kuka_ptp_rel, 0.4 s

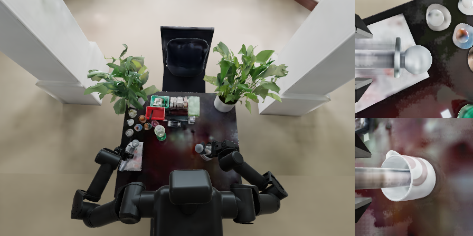R joints 0 -50 27 -140 -162 -57 -72, 289 -162 146, 4 45 -89, -100 8 0, 61. L joints 26 54 12 -126 35 76 -17, 279 391 62, 23 -11 -97, -44 -90 0, 61. Camera 80 42 1339, 35 0 -94, 1 -100 0

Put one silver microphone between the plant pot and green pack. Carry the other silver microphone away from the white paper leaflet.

R: PTP_REL {A1 -0.18, A2 1.41, A3 2.28, A4 2.04, A5 1.03, A6 1.03, A7 1.66}
R: GRIP(60.4)
L: PTP_REL {A1 -1.96, A2 -0.34, A3 -3.58, A4 2.82, A5 -1.16, A6 -2.17, A7 0.40}
L: GRIP(59.8)
